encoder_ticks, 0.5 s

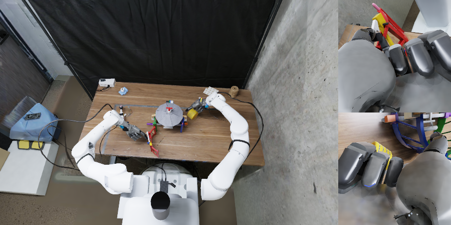R joints 36 -40 -114 -65 62 -28 33, 631 -138 153, -51 57 -65, -61 30 74, 77, tips -84 -120 230, -80 -211 230, -31 -138 134, -12 -143 127, 7 -146 125. L joints 10 65 58 -97 -40 55 -63, 381 168 163, -63 -78 0, 0 -1 -100, 12, tips -48 159 217, -49 180 218, -18 147 127, 0 153 117, 17 159 112. Camera -125 -11 1378, 51 2 -86, 5 -100 1
2462,1596,754,1309,2758,1733,2429,77,-84,-120,230,-80,-211,230,-31,-138,134,-12,-143,127,7,-146,125,2159,2786,2706,950,1588,2674,1328,12,-48,159,217,-49,180,218,-18,147,127,0,153,117,17,159,112

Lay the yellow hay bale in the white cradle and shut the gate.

2497,1575,730,1213,2582,1809,2395,80,-84,-121,230,-79,-211,230,-31,-138,134,-12,-143,127,7,-146,125,2159,2786,2706,950,1588,2674,1328,8,-48,159,217,-49,180,218,-18,147,127,0,153,117,17,159,112
